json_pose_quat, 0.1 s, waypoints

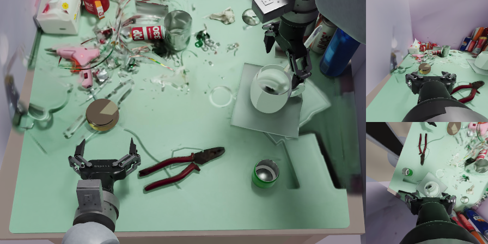R 577 -231 156, -11 -1 -99, 91 40 -11, 101. L 464 139 71, 88 0 -47, 1 -100 1, 101. Camera 89 -17 1030, 39 -1 -92, -2 -100 0
{"right": {"position": [0.577, -0.231, 0.156], "rotation": [0.046, -0.546, -0.836, 0.033], "gripper": 0.101}, "left": {"position": [0.464, 0.139, 0.071], "rotation": [0.001, 0.857, 0.004, 0.515], "gripper": 0.101}}

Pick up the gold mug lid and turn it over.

{"right": {"position": [0.575, -0.227, 0.169], "rotation": [0.044, -0.509, -0.858, 0.056], "gripper": 0.102}, "left": {"position": [0.465, 0.159, 0.065], "rotation": [-0.017, 0.870, 0.030, 0.492], "gripper": 0.102}}
